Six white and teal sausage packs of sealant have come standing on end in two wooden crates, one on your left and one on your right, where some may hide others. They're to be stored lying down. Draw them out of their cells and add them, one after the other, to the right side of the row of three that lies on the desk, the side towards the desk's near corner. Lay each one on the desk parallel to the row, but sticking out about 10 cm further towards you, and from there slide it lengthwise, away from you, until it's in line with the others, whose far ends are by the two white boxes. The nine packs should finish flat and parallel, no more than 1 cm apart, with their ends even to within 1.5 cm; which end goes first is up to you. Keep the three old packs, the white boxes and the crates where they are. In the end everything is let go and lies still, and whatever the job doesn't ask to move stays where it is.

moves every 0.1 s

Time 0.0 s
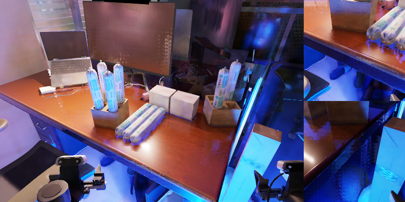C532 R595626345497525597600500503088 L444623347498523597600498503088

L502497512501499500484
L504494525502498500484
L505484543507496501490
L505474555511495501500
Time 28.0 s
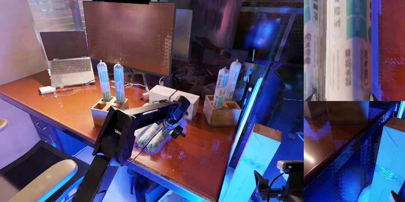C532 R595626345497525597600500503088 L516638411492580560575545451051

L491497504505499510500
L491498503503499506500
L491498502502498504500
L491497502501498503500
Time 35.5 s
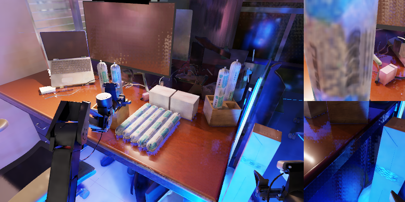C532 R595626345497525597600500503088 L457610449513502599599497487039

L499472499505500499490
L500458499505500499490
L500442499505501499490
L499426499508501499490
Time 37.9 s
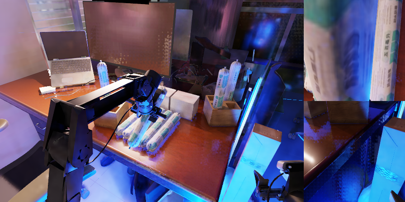C532 R595626345497525597600500503088 L496613396503587549588521457039

L538520475492499506490
L538520475491499507490
L532525478491499507490
L525531482490499508490
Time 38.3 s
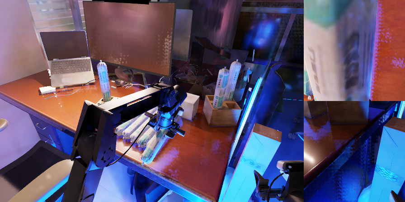C532 R595626345497525597600500503088 L511626385496594533584521450039

L512534491490499508490
L503534498491499507490
L498523502495499505490
L498513503
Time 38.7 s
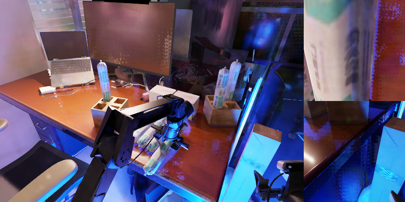C532 R595626345497525597600500503088 L513640382487597520582521447039

L499507504
L500508505503499500490
L499503505503499500490
L499502505
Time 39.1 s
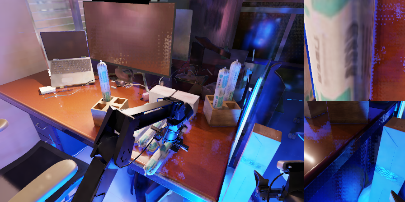C532 R595626345497525597600500503088 L513642382487597520582522447039

L500502505
L500501505
L500501505
L499502505
L500501505
L500501504
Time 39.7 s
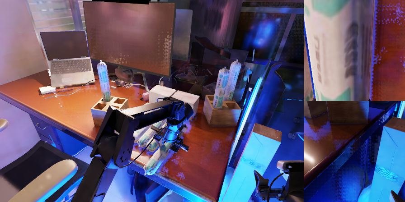C532 R595626345497525597600500503088 L513642382487597521582522447038

L499501504
L502500507503499499490
L504498510504500498490
L507498514506500497490
L509497517506501496490
L511497519507501496490
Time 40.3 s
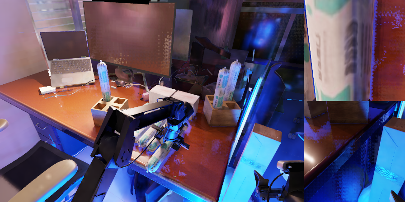C532 R595626345497525597600500503088 L515642386490596525582522448038

L512498520508501496490
L512498519508502495490
L513498520508502495490
L513498519507502495490
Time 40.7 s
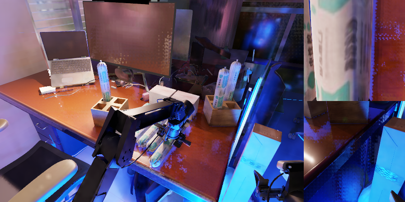C532 R595626345497525597600500503088 L518642392494594534582523448038

L513498519507502495490
L513498519507502494490
L513498519507502494490
L514498519507502494490
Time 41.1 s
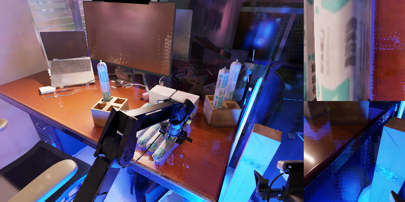C532 R595626345497525597600500503088 L522642398499591541582524449038

L514498518507503494490
L514499518507503494490
L514499518507503494490
L510499512504502496490
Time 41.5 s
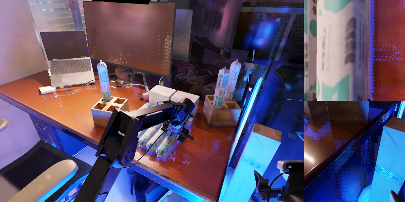C532 R595626345497525597600500503088 L525642404505587548582524449039

L507499506502501497490
L504499501
L504499500
L504499500
L503499500
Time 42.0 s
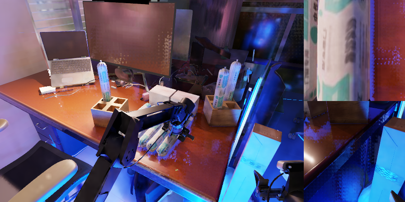C532 R595626345497525597600500503088 L526642405505587549582524449039

L503500500
L503500500
hold
hold
L501495499502500504514
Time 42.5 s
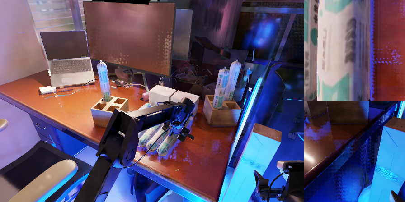C532 R595626345497525597600500503088 L526642405506587550583524449039

L500491500504500508514
L495488502508500514512
L488491501509500520500
L483497502508499521500
